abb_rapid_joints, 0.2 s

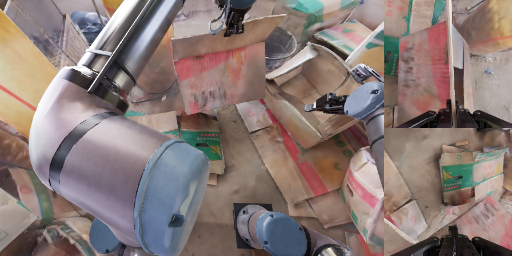R joints -113 -76 -116 -71 127 -14, 381 -384 485, 32 52 -79, 2 83 56, 0. L joints -113 -114 -57 -86 102 54, 631 -105 582, 30 9 -95, 92 25 31, 5. Camera 82 0 945, 42 3 -91, 3 -100 -1
T_ROB_R: MoveAbsJ [-113.3,-75.9,-116.4,-71.4,127.2,-13.6], vmax, fine, tool0;
T_ROB_R: g_MoveTo 0.2;
T_ROB_L: MoveAbsJ [-113.4,-113.9,-56.6,-85.5,102.1,53.8], vmax, fine, tool0;
T_ROB_L: g_MoveTo 4.8;

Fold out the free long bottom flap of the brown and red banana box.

T_ROB_R: g_MoveTo 0.0;
T_ROB_L: MoveAbsJ [-113.4,-111.8,-57.3,-87.9,100.9,55.5], vmax, fine, tool0;
T_ROB_L: g_MoveTo 0.0;
